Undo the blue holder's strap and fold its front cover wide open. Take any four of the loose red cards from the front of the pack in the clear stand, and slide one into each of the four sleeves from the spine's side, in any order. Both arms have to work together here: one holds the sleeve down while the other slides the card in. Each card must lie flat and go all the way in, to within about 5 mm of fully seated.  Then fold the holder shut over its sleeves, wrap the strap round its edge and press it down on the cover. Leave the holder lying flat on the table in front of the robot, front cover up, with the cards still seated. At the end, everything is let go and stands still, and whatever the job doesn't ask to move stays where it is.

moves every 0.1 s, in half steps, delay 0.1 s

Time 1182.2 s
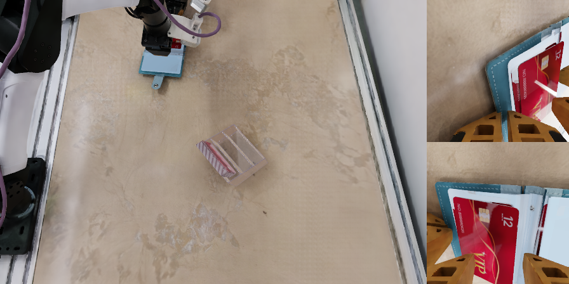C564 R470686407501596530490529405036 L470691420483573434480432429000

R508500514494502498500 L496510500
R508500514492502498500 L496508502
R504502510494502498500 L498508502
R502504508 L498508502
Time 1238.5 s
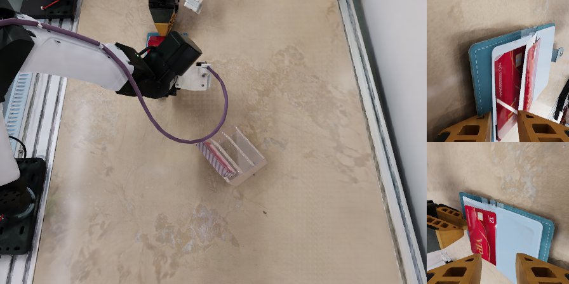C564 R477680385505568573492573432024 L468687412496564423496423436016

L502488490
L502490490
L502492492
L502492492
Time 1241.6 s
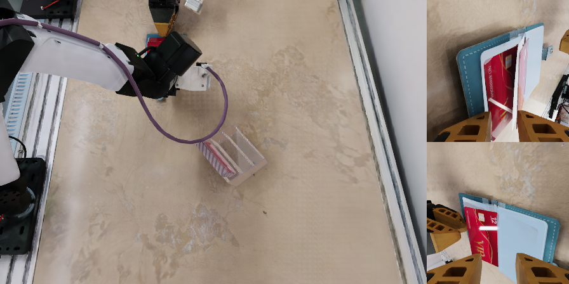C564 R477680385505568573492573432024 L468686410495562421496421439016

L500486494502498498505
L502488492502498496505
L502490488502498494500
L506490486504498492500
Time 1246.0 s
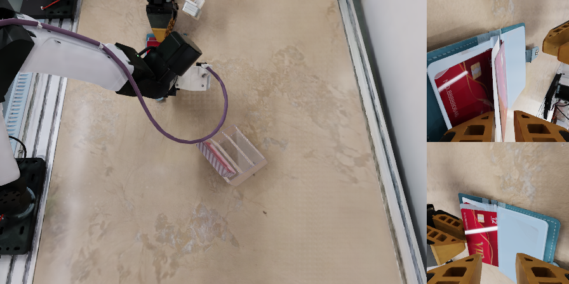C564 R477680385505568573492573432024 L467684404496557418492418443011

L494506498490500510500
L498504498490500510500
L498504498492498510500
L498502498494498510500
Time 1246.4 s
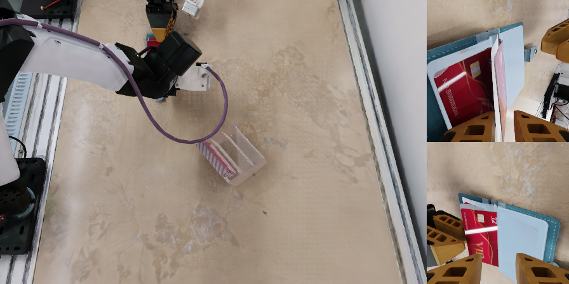C564 R477680385505568573492573432024 L467684404496556417492417444011

L500502498494498510500
L500502500494498510500
L500502498494498510500
L500502500494498510500
L498506496494498510500
L498510494496498512500
L498512494496496512500
L498514492496496512500
L498514494496496512500
L494516496496498512500
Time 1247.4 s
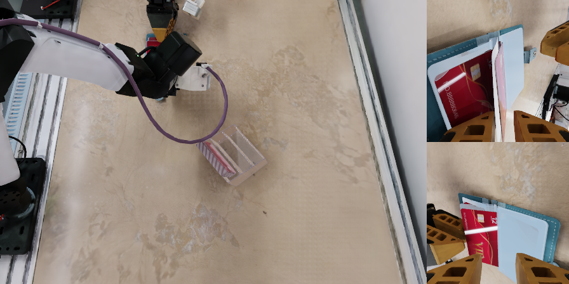C564 R477680385505568573492573432024 L468684404497556417493417445011

L494510496496498512500
L494506496496500512500
L494506496496500512500
L494506496496500512500
L496506496494500510500
L496506496494500510500
L496504496494500510500
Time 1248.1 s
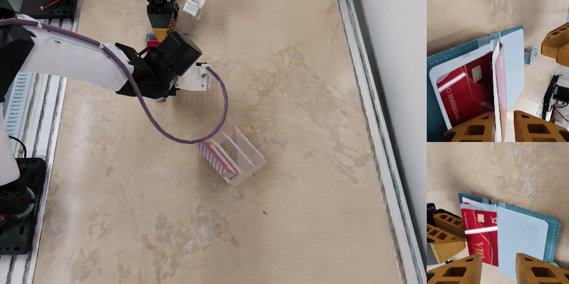C564 R477680385505568573492573432024 L468684404497556417493417445011

L496502496494500508500
L496502496494500508500
L496502494494500508500
L496502494494500508500
L496502494494500508500
L496502496494500508500
L496502496494500508500
L498500496496500508500
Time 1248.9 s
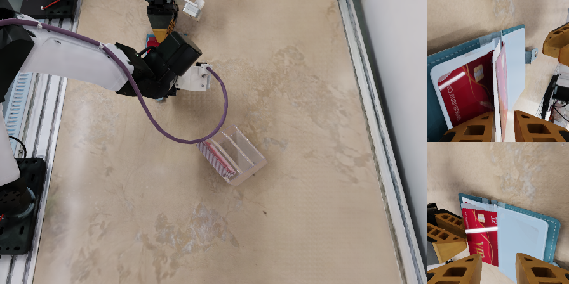C564 R477680385505568573492573432024 L467684403496555417494417445011

L498498496496500506500
L500500496496500506500
L500500498496498506490
L500500498496498506490
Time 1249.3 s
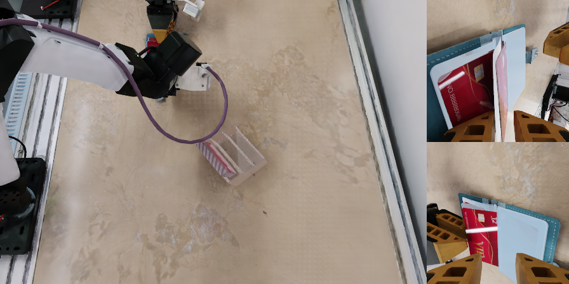C564 R477680385505568573492573432024 L467684403496555417494417445007

L500500498496500506500
hold
hold
hold
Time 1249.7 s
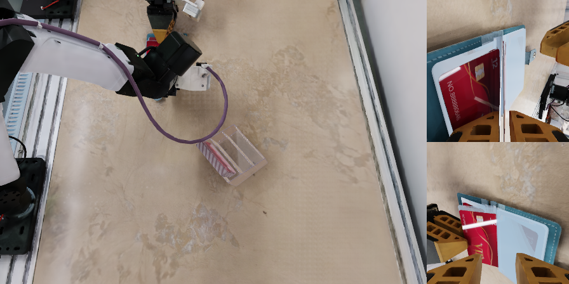C564 R477680385505568573492573432024 L467684403496554416495416446003

hold
hold
hold
hold
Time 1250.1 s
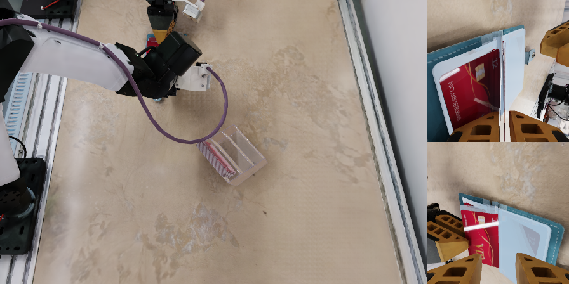C564 R477680385505568573492573432024 L467684403495553415496415447003

hold
hold
L500494502
L502488504502500498498
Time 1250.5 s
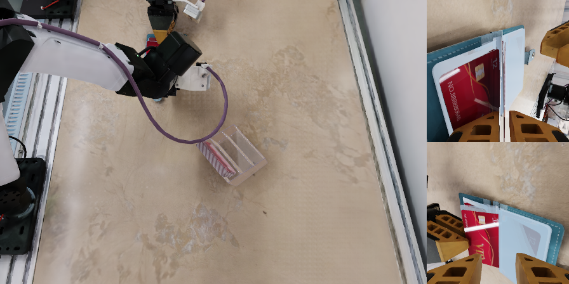C564 R477680385505568573492573432024 L467684403494553415496415447003

L502486504
L502484504
L504480506
L504478506500498496498
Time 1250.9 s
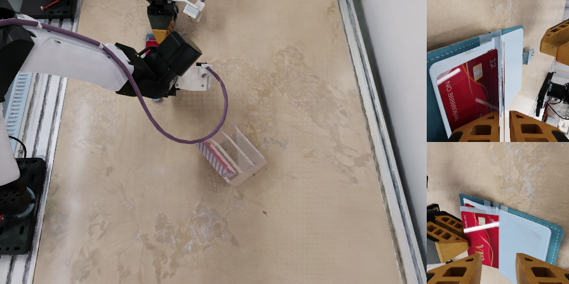C564 R477680385505568573492573432024 L467684403493553415497415447003

L504476508
L506472510
L506470512
L508468514
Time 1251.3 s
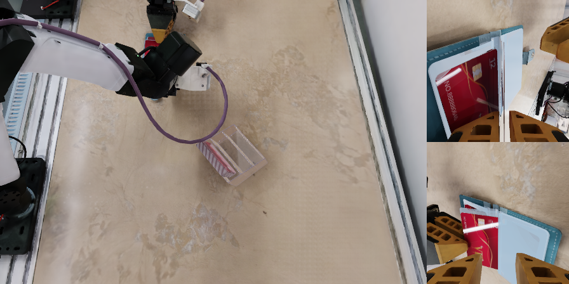C564 R477680385505568573492573432024 L466684403493553416497415447003

L508472514
L510476514498498496498
L508480516
L508482516
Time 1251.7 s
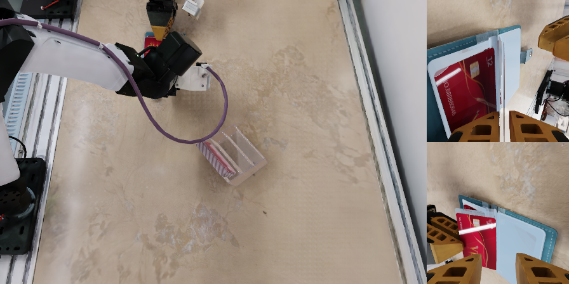C564 R477680385505568573492573432024 L466682405492553416497415447003

L506486512
L506486508
L506488508
L508490508502496498498
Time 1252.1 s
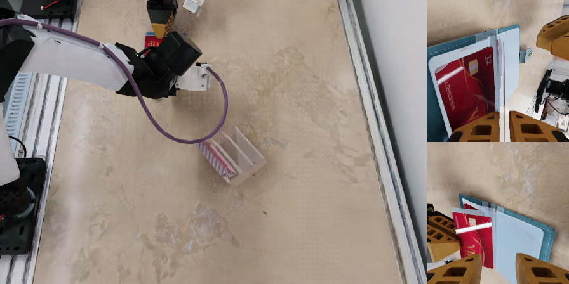C564 R477680385505568573492573432024 L466682405492553415496415447003

L506490506
L506490506
L508490506
L508490506
L508490506
L508490506
L508490506
L506492506
L506492506
L506492506
L506494504
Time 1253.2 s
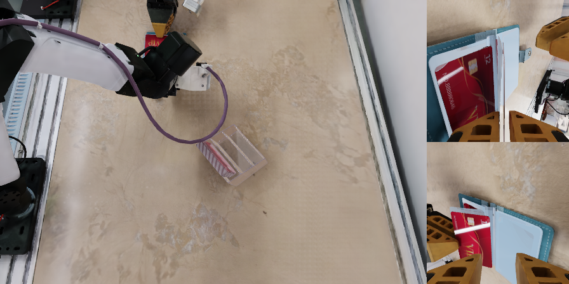C564 R477680385505568573492573432024 L467682406493553415496415447003

L506494504
L506494504
L506494504
L504494504
L504494504
L504494504
L504494502
L504496502
L504496502
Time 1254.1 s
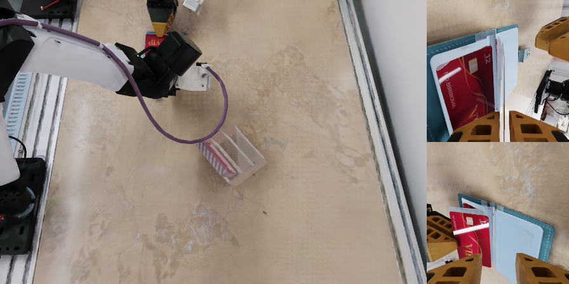C564 R477680385505568573492573432024 L467681406493553415497415447003

L504496502
L504496502
L504496502
L504498502
L504496502
L504498500
L504498500
L504498500
L504498500
L504498504
L504500506
L504502508
L502502510
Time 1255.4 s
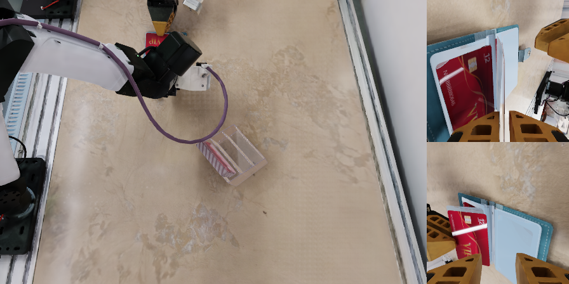C564 R477680385505568573492573432024 L467681407494553416497415447003

L502504510
L502506510
L502508508
L502510508
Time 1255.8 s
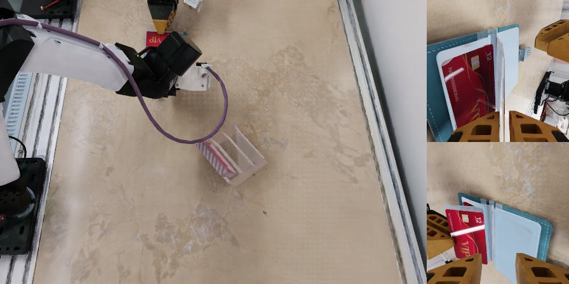C564 R477680385505568573492573432024 L467681408494553415497415447003

L502512508
L502514508
L500512504
L500512502
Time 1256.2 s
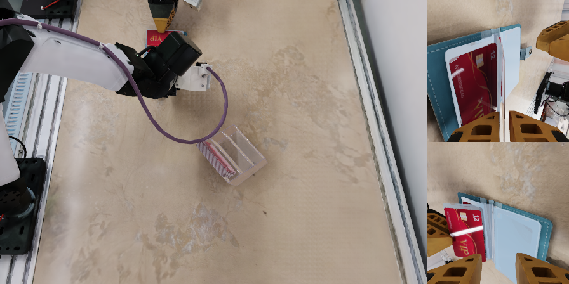C564 R477680385505568573492573432024 L467681409495553415498415447003

L500512500
L500512500
L500512500
L500512500
L500512500
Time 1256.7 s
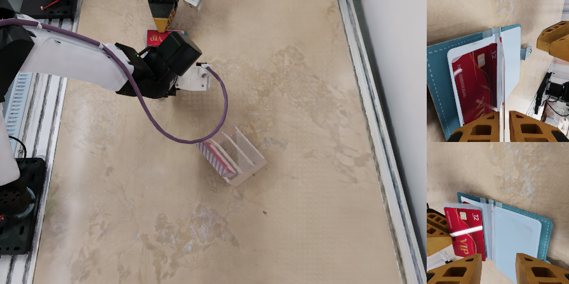C564 R477680385505568573492573432024 L468681409495553416498415447003

L500512500
L500512498
L498512498
L498510500
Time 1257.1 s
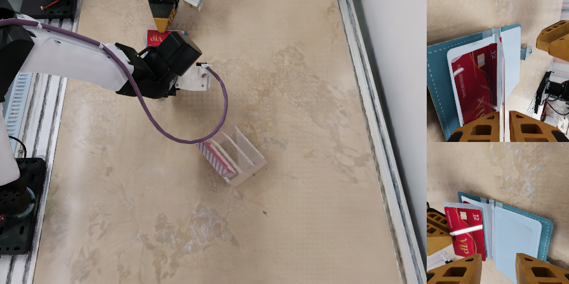C564 R477680385505568573492573432024 L468681409495552415497415448003

L498512500
L498512500
L498512500
L498510500
L498512500
L498510500
L498510500
L498512500
L498510500
L498510500
L498512500
L498510500
L498510500
L498510500
L498510500
L498512500
L498510500
L498504500
L498496502
L498496502504500500514
L500494500504500498505
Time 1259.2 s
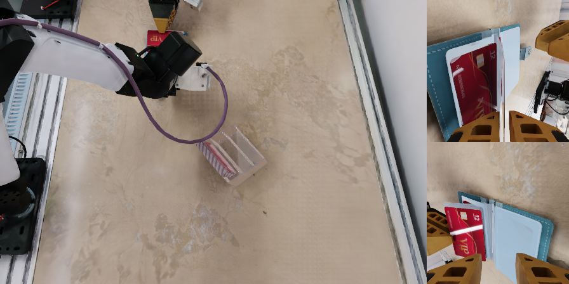C564 R477680385505568573492573432024 L468681409495552415497415448004

L500492500502500498505
L498488498
L498484496
L498484494
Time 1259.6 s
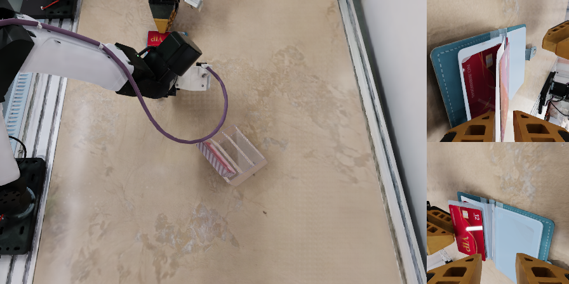C564 R477680385505568573492573432024 L468682410495555417496416445010

L498484494
L498484494
L498484494496500500507
L498484494496500500507
L498484494
L498484494
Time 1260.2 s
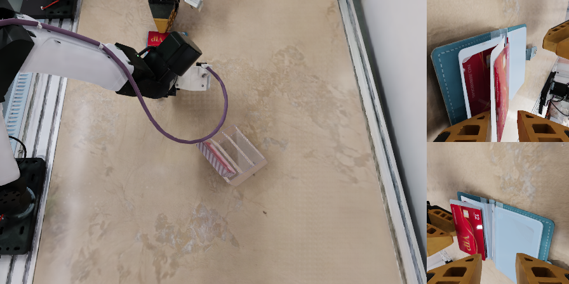C564 R477680385505568573492573432024 L468682410495555417496416445016

L498484494
L500484496
L500484496
L500484496
L498484496
L498484496
L498486494
L498490494
L498490496
L498490496
L498490496
L498490494
L498490496
L498490496
L498490496
L498490494
L498490494
L498490496
L498490496
L498490496
L498490496
L498490496
L498490496
L498490496
L500490498
L500492498
L498492498
L498494496
L498494496
L498494498
L498494498
L498494498
L498494498
L498494498
L498494498
L498494498
L498494498
L498494498
L496494496
L498494496
L498494498
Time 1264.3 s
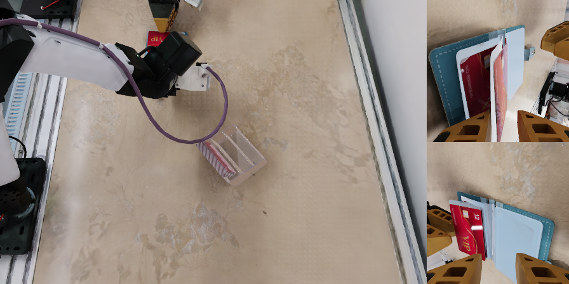C564 R477680385505568573492573432024 L468682410495555416496416446016

L498496500
L498496498
L498496498
L496496498
L498496498
L498496498
L498498498
L498498500
hold
L498496500
L496498498
L496498498
L496498498
L498498498
L498498498
hold
hold
L498496500
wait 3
